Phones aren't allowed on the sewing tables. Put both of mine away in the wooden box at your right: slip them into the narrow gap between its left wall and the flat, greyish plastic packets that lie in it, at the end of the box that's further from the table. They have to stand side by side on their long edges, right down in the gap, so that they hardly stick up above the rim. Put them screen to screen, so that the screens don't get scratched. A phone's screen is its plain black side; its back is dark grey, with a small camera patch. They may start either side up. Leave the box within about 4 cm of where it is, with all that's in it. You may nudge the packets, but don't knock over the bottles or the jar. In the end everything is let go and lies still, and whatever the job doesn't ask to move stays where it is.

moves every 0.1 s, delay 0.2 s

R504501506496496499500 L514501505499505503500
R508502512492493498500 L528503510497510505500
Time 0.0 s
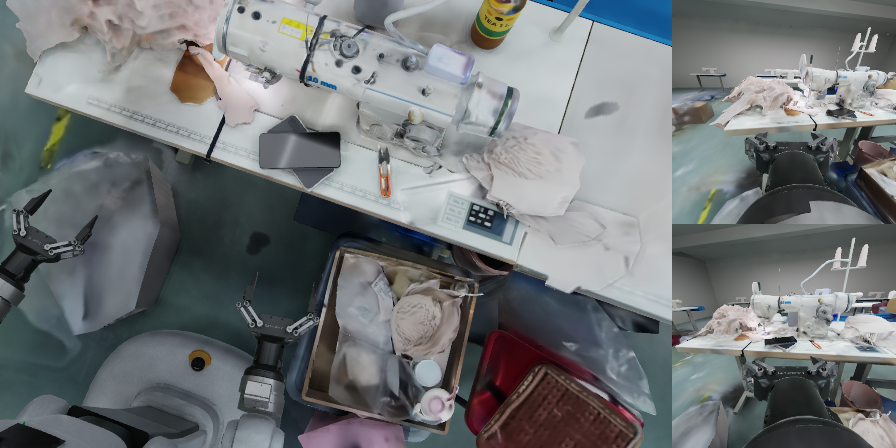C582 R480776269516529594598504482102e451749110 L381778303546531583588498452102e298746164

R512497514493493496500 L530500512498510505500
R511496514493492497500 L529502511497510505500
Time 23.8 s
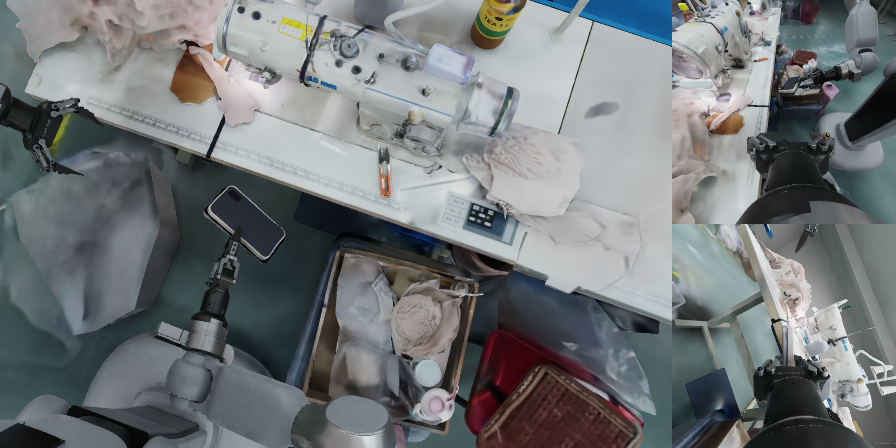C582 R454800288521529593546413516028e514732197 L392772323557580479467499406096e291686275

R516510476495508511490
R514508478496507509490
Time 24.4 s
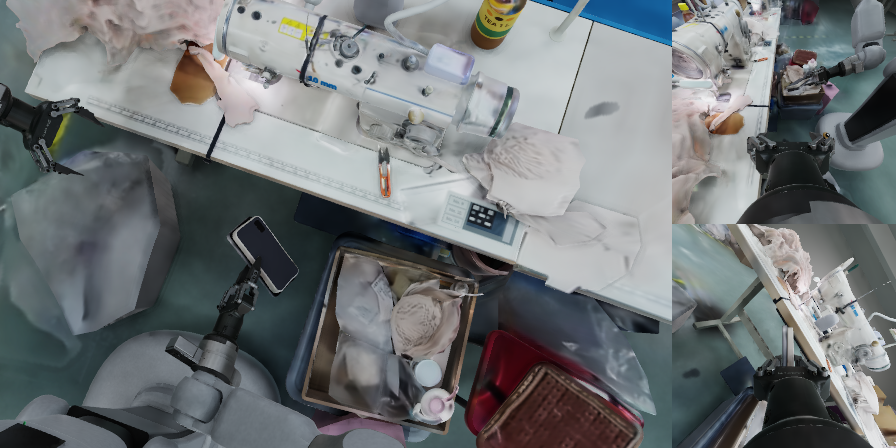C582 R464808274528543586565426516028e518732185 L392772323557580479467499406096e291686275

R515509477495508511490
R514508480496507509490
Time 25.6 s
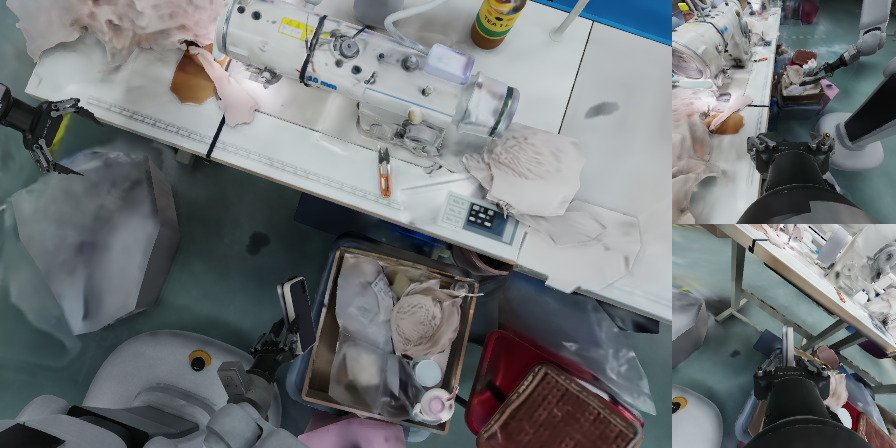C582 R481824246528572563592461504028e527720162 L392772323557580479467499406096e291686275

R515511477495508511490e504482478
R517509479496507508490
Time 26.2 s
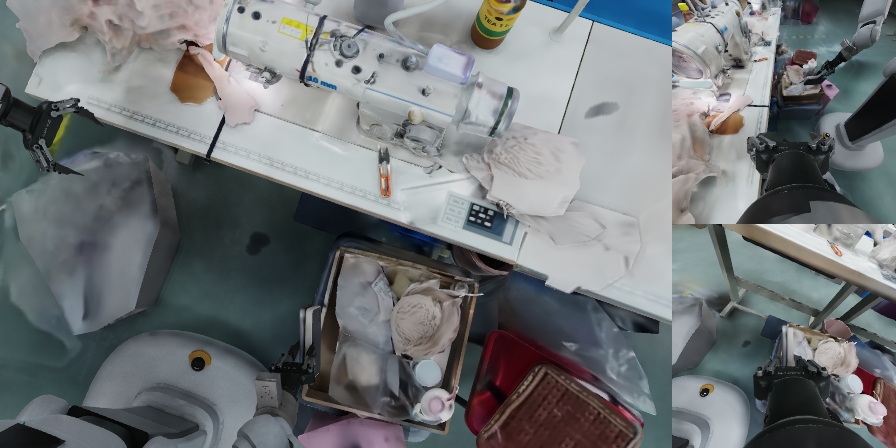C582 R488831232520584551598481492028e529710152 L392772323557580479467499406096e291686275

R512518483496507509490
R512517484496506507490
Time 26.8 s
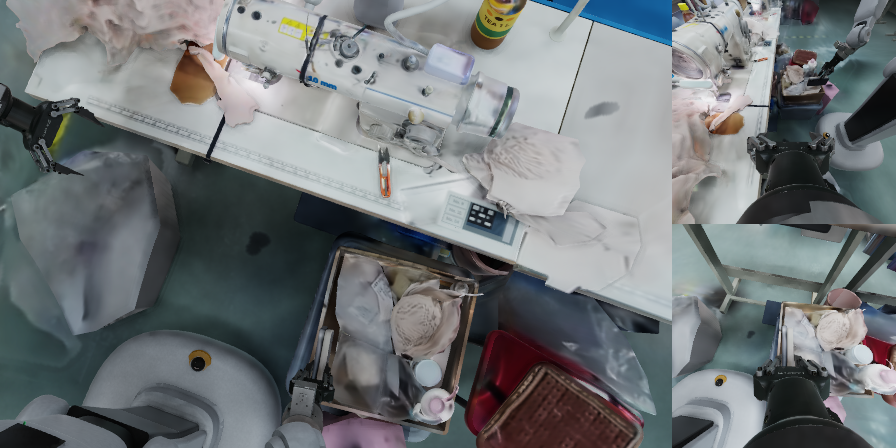C582 R494842223513590541598494481028e529707149 L392772323557580479467499406096e291686275

R500508499499502502490
R500507499499502502490
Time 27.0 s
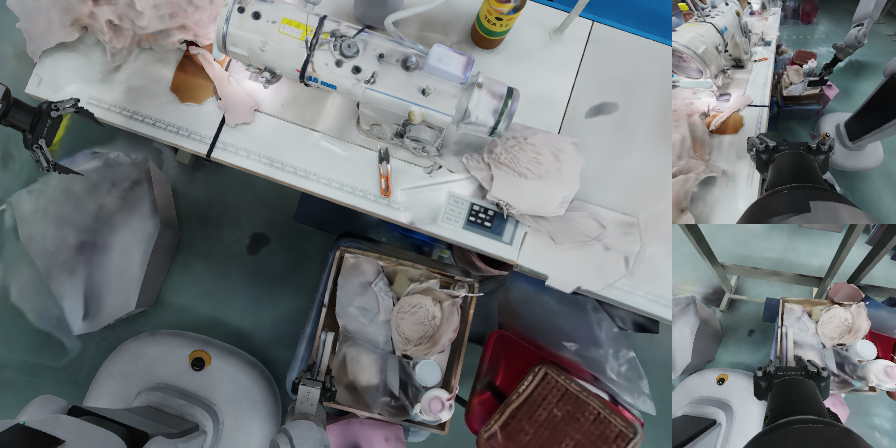C582 R495844222512591540598496479028e529707150 L392772323557580479467499406096e291686275

R499507500499502502490
R500506500500501502490
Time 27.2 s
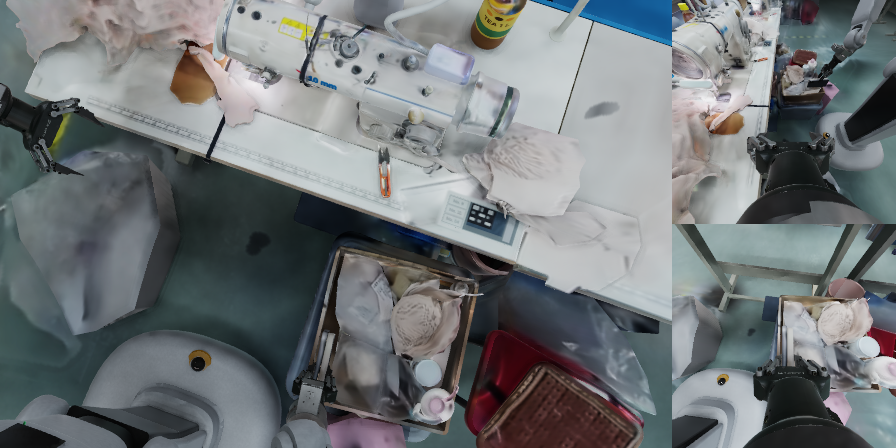C582 R495845221511591539598497478028e529708150 L392772323557580479467499406096e291686275

R500506500500501503490
R501505499
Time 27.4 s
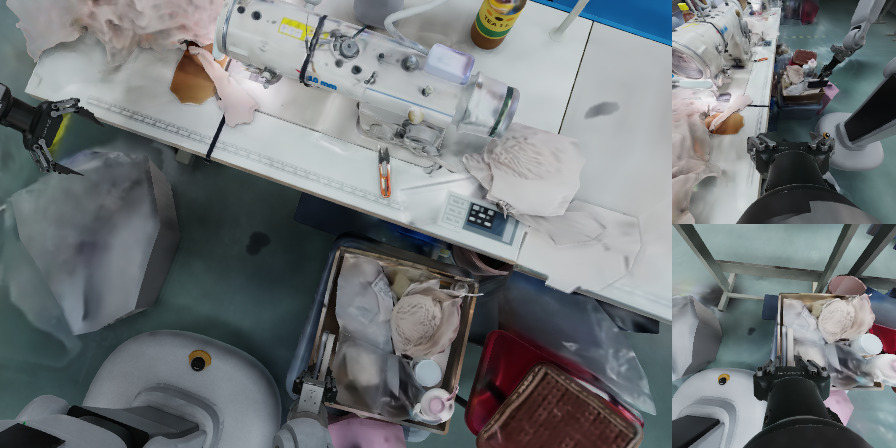C582 R494847221510592538597498477028e529709150 L392772323557580479467499406096e291686275

R501502500
R499500502
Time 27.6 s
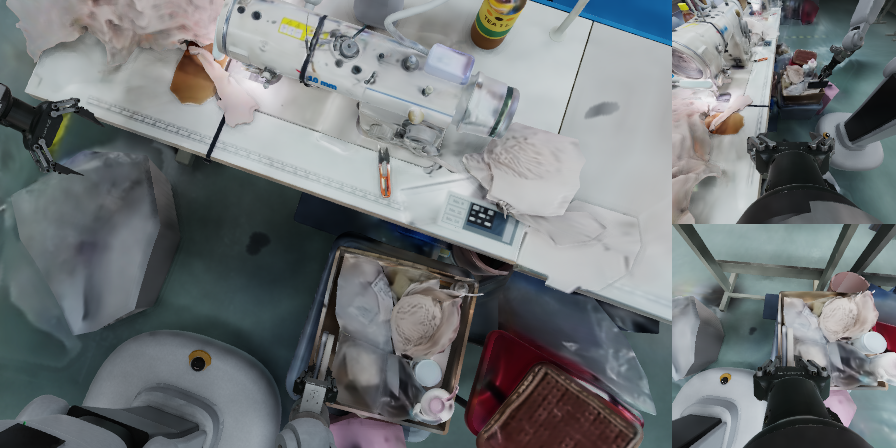C582 R495848220510592538597500476028e529709150 L392772323557580479467499406096e291686275

R498499502
R498499502
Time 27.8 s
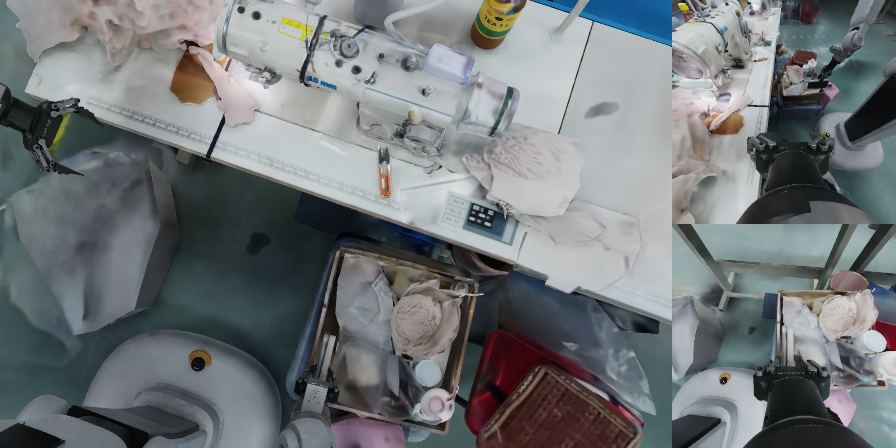C582 R495848221509592538597500476028e529709151 L392772323557580479467499406096e291686275

R499499502
R499499502
R499499501
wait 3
R500505503
R500510505
R501514506
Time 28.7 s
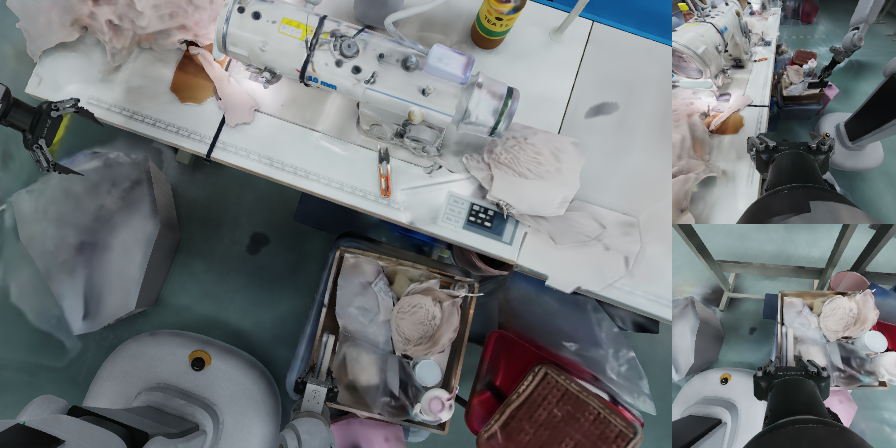C582 R494849221509592538597500477028e529710151 L392772323557580479467499406096e291686275

R502514506
R502520503
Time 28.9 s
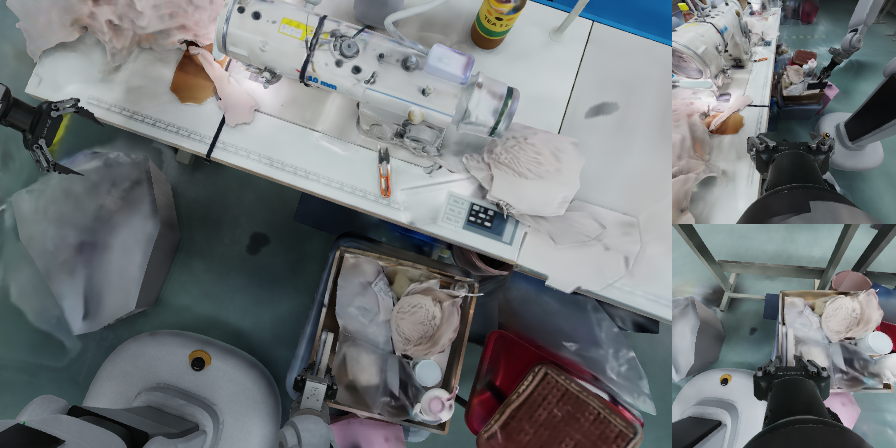C582 R494851223509592538597500477028e528712152 L392772323557580479467499406096e291686275

R502526501
R502530498
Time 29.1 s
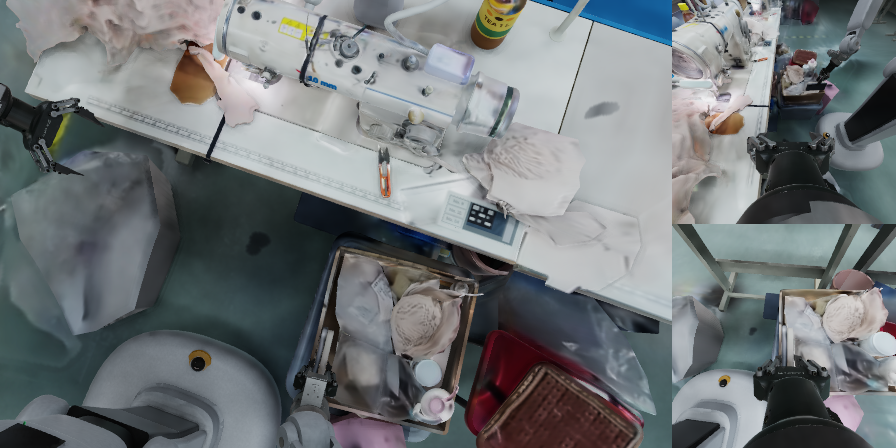C582 R494854224509592539597501477028e528715154 L392772323557580479467499406096e291686275

R502531497
R502530496
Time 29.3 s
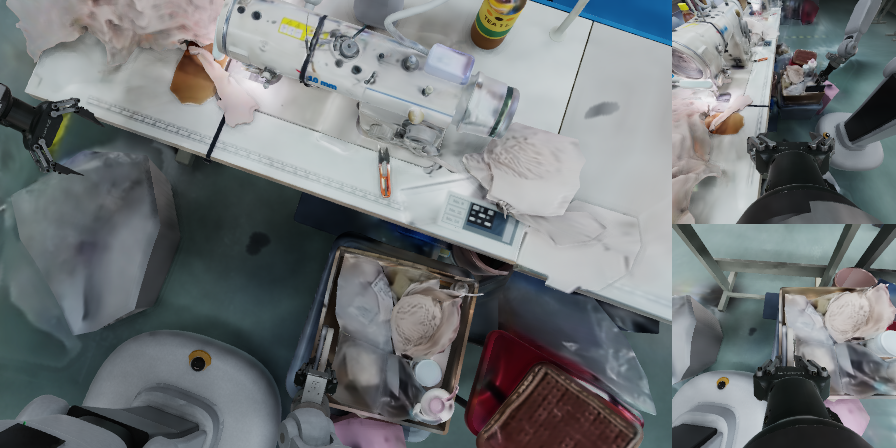C582 R494860224509592539597501476028e526719156 L392772323557580479467499406096e291686275

R502528496
R502523497
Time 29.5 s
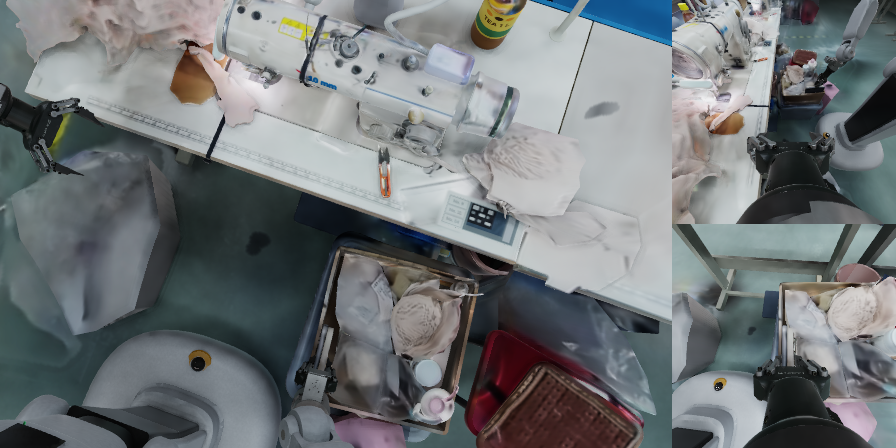C582 R494866224509592539597501476028e525722157 L392772323557580479467499406096e291686275

R502519497
R502514498e494510498
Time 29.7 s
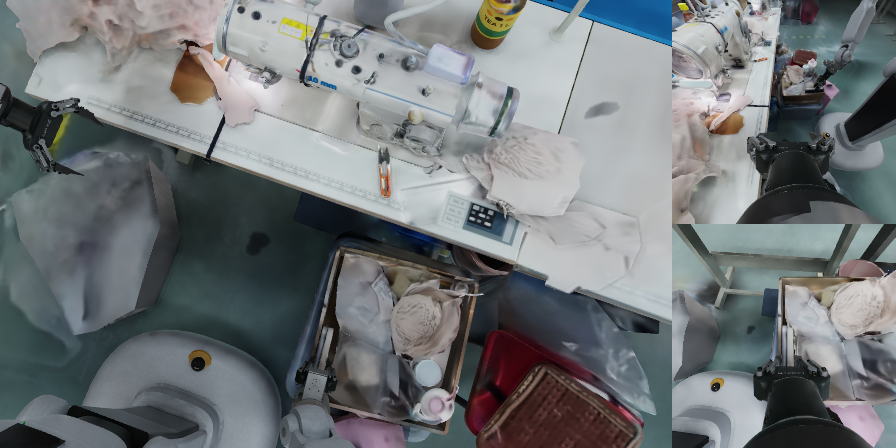C582 R494870224509592539597501476028e523726159 L392772323557580479467499406096e291686275

R502511497e495508497
R502507498
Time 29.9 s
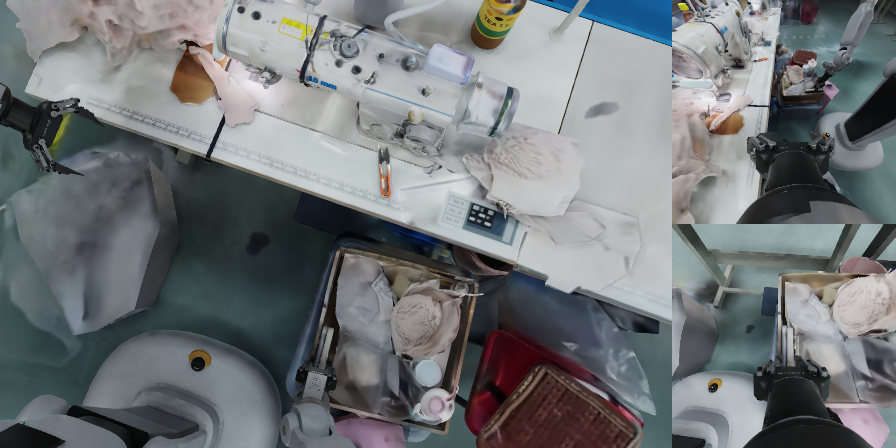C582 R494873224509592539597500477028e522728159 L392772323557580479467499406096e291686275

R502505499
R502503500
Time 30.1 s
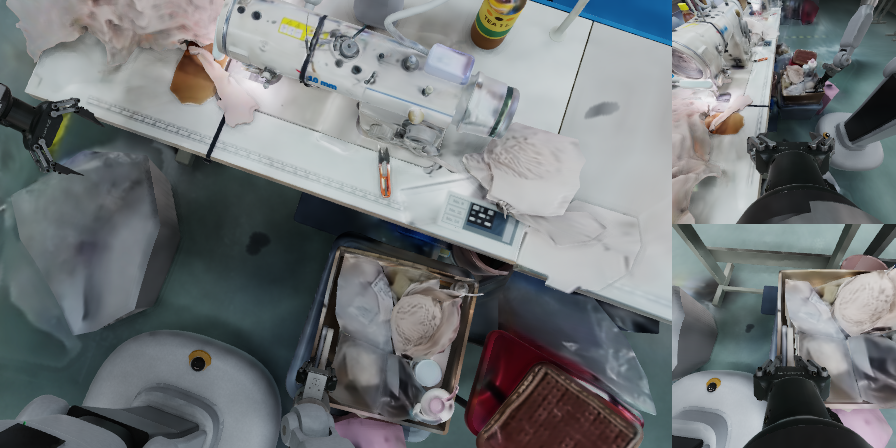C582 R494875223509592538597500477028e521729159 L392772323557580479467499406096e291686275

R502502499
R501502499499499500514
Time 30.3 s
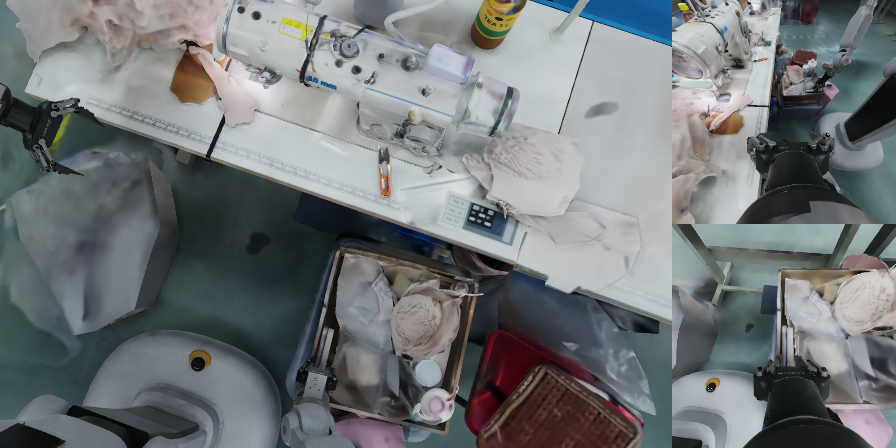C582 R494875224509592539597500476028e521729159 L392772323557580479467499406096e291686275

R501502499499499500508
R502501499499500499506
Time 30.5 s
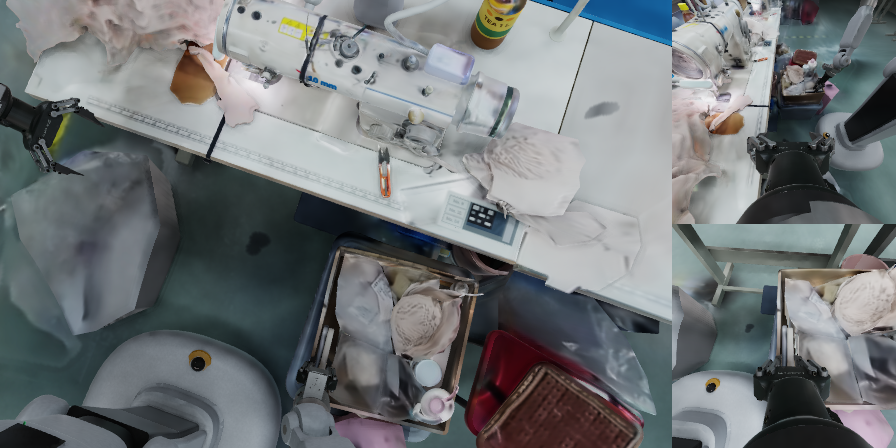C582 R494875224509592539597501477028e521729159 L392772323557580479467499406096e291686275

hold
R499501498
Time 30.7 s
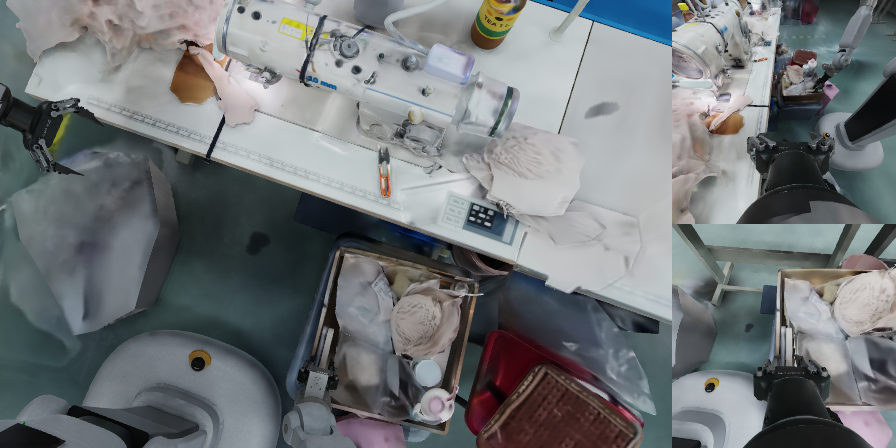C582 R495875224509592538597500477034e521729159 L392772323557580479467499406096e291686275

R499501498
R499492499
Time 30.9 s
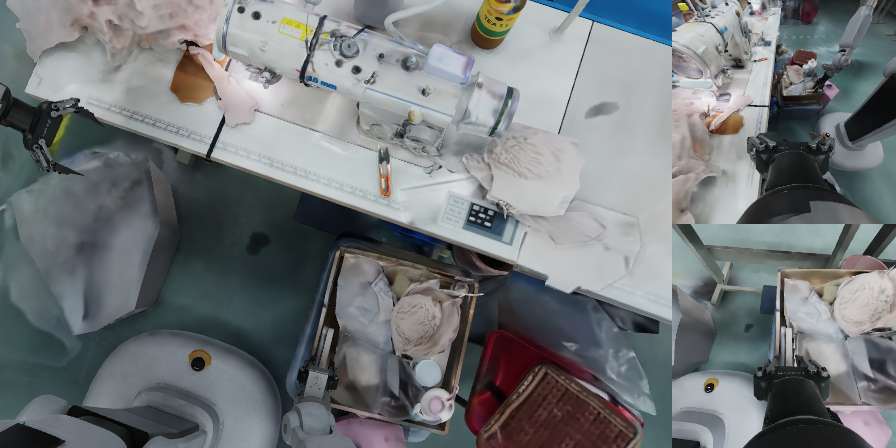C582 R495875224509592538597500477034e521729159 L392772323557580479467499406096e291686275

R500484499
R500474500
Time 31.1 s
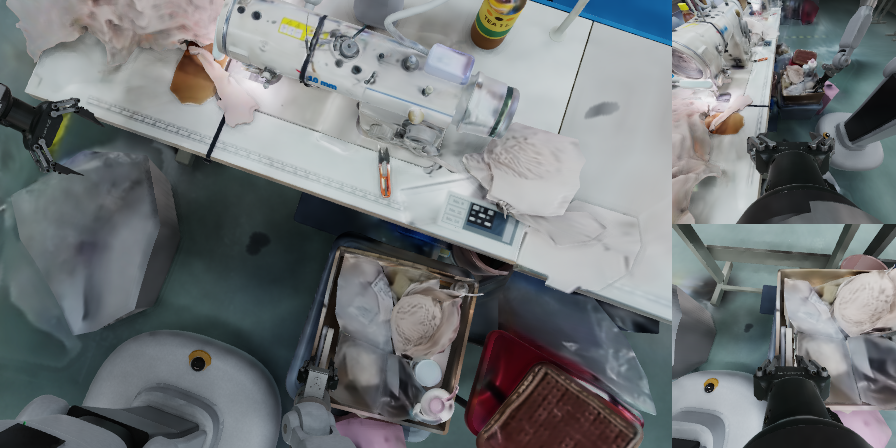C582 R495874223510592538597499477034e522728159 L392772323557580479467499406096e291686275

R502470500
R502461501501500500514
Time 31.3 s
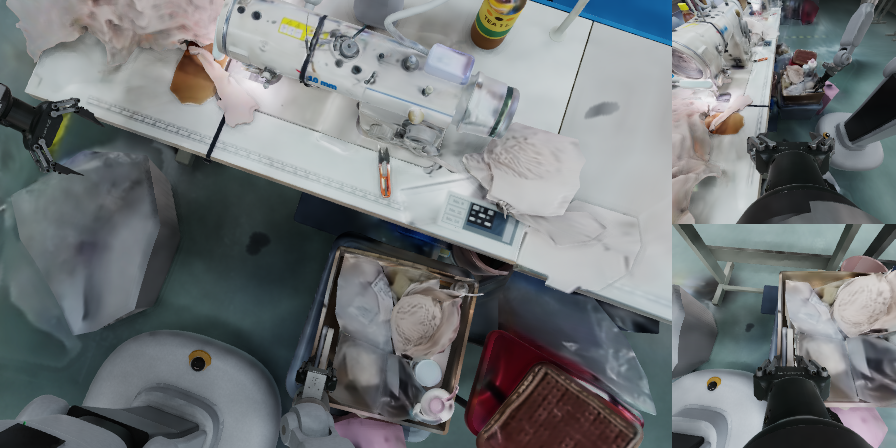C582 R494870223509592538597500477034e523725157 L392772323557580479467499406096e291686275

R501455502501500500514
R502450501500500500521
